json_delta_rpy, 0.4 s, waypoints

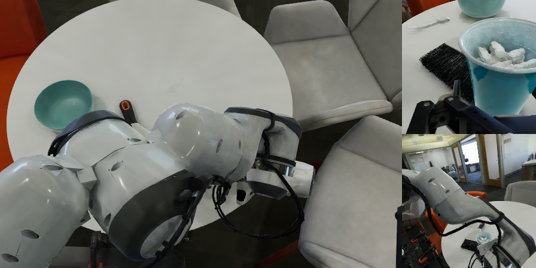R 439 -304 59, 33 87 -36, 93 -37 -4, 87. Camera 58 -342 928, 46 -1 -89, 1 -100 1

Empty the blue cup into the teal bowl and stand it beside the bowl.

{"arm": {"position": {"x": 11.8, "y": 7.7, "z": -2.5}, "rotation": {"roll": -1.2, "pitch": -1.8, "yaw": -2.4}}}
